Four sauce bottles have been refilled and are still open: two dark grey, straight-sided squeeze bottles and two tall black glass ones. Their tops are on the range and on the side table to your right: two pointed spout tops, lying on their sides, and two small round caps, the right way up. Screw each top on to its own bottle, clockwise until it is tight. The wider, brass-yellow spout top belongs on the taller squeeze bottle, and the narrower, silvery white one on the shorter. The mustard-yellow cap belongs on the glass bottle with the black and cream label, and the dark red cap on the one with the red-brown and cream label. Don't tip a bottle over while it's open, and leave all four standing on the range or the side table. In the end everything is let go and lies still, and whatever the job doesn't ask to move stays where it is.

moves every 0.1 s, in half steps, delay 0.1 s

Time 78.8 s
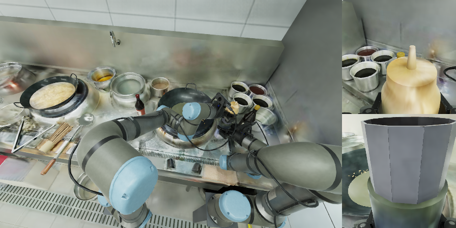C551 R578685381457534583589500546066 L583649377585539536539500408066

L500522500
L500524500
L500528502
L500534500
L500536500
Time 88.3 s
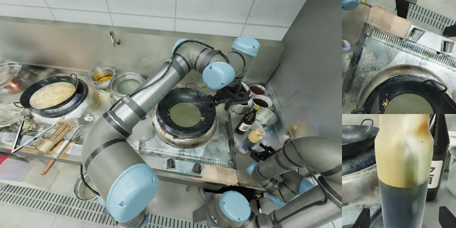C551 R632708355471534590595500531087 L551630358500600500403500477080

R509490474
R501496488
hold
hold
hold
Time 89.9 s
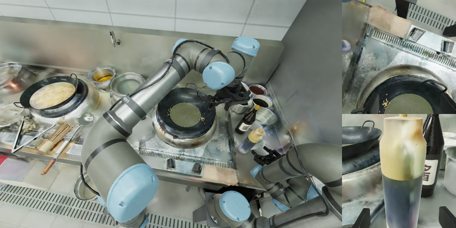C551 R634706350471534590595500531087 L551630358500600500403500477080

done
